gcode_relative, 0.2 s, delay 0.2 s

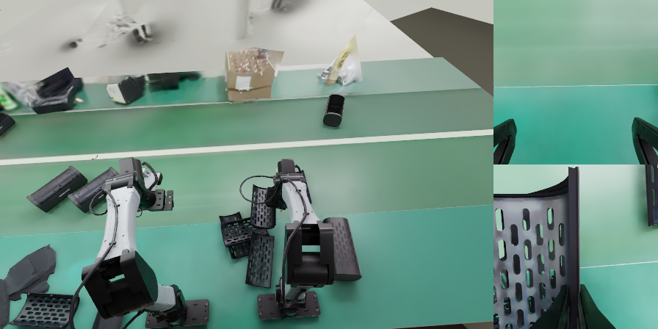R 327 -175 109, 28 16 -95, -15 -97 -21, 9. L 308 248 189, 32 -1 -95, -1 -100 0, 98. Camera -119 -62 896, 64 -2 -77, -6 -100 -3

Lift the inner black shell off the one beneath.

T1 G91 G1 X0.7 Y0.3 Z0.1 A0.1 B-0.2 C0.1 S0.0
T2 G91 G1 X0.0 Y0.0 Z0.0 A0.0 B0.0 C0.0 S98.2
